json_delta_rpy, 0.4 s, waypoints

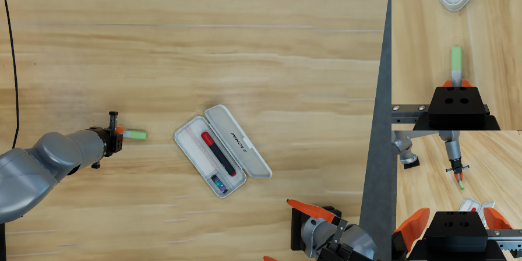R 123 -201 294, 27 71 -65, 92 -39 -4, 91. L 250 81 28, 4 -31 -95, -99 12 -8, 15. Camera 341 -15 734, -12 -11 -99, 0 -99 11

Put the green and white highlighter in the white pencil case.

{"right": {"position": {"x": 0.1, "y": 0.0, "z": 0.2}}, "left": {"position": {"x": -17.3, "y": -65.8, "z": 38.3}, "rotation": {"roll": -0.6, "pitch": -0.5, "yaw": -18.5}, "grip": 0.00}}
